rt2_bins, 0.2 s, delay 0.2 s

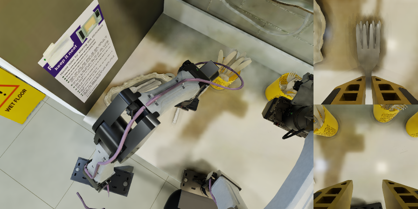R 219 -316 228, 31 -12 -94, -38 -93 -1, 38. L 284 -67 31, 1 4 -100, -23 -97 -4, 6. Camera 63 12 760, 28 1 -96, 9 -100 1

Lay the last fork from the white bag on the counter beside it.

0 128 128 128 128 128 128 149 128 128 125 128 128 128 253
